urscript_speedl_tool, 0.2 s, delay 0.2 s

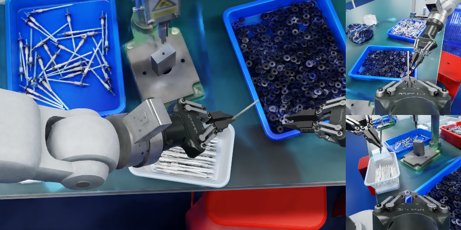R 215 918 280, -82 55 16, 31 20 93, 13. L 97 832 258, 73 60 33, 39 2 -92, 6. Camera 1015, 0 95 30, 100 0 0

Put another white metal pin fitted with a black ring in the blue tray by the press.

speedl(in_tool([0.037, -0.074, 0.071, 0.40, 0.17, -0.12]), a=5) # right
rq_move(255) # right
speedl(in_tool([-0.005, -0.003, 0.003, 0.01, -0.01, 0.01]), a=5) # left
rq_move(255) # left
